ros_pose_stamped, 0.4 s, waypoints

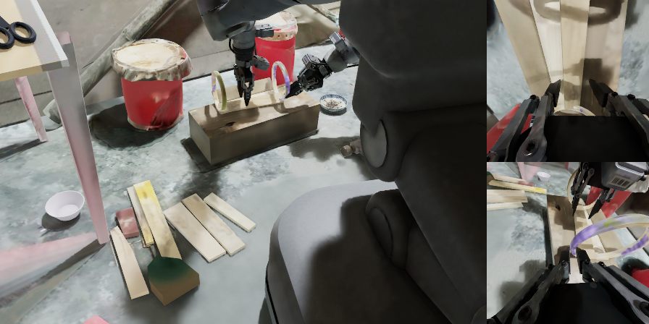R 570 59 154, 8 78 -62, 96 11 26, 13. L 600 196 138, -1 0 -100, -99 -12 1, 55. Camera -648 467 921, 75 -16 -64, -21 -98 0
right_pose: {position: {x: 0.5698, y: 0.0592, z: 0.1545}, orientation: {x: -0.557, y: -0.707, z: -0.368, w: 0.236}}
right_gripper: {position: 0.0127}
left_pose: {position: {x: 0.5996, y: 0.1964, z: 0.1378}, orientation: {x: 0.749, y: -0.663, z: -0.002, w: 0.003}}
left_gripper: {position: 0.0552}

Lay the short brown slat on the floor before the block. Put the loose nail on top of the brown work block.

right_pose: {position: {x: 0.5717, y: 0.0600, z: 0.1550}, orientation: {x: -0.556, y: -0.708, z: -0.369, w: 0.233}}
right_gripper: {position: 0.0386}
left_pose: {position: {x: 0.5712, y: 0.1999, z: 0.1683}, orientation: {x: 0.763, y: -0.645, z: 0.037, w: 0.023}}
left_gripper: {position: 0.0562}
